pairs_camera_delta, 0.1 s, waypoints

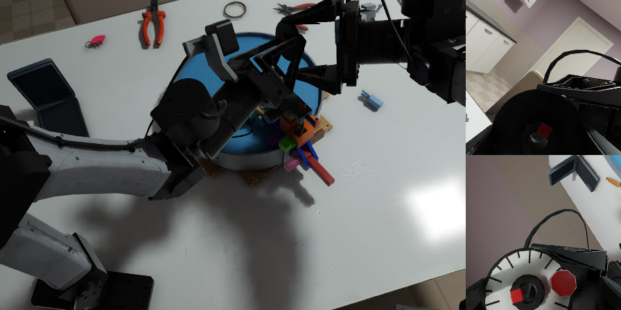R 88 -156 601, -95 -4 32, 15 84 52, 76. L 74 -156 597, 65 -75 14, 40 18 -90, 57. Camera 737, -7 -47 -88

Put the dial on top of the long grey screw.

R: position x=-3 y=-9 z=-6 rotation rx=+0.1 ry=+0.0 rz=+0.8 grip=+1 | L: position x=+0 y=+0 z=+0 rotation rx=+0.1 ry=-0.5 rz=-0.3 grip=-12
